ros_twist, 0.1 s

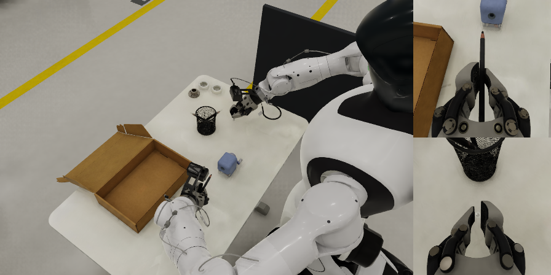R 495 -242 65, 52 53 -67, 67 -74 -7, 10. L 396 159 93, 13 -80 -59, -99 -13 -5, 8. Camera 47 666 1126, 35 -54 -77, -84 -54 0

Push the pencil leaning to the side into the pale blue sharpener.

right_twist: {linear: {x: 0.005, y: -0.029, z: -0.038}, angular: {x: -0.15, y: -0.04, z: 0.14}}
right_gripper: {position: 0.000}
left_twist: {linear: {x: -0.019, y: 0.054, z: -0.031}, angular: {x: 0.22, y: 0.09, z: 0.03}}
left_gripper: {position: 0.000}
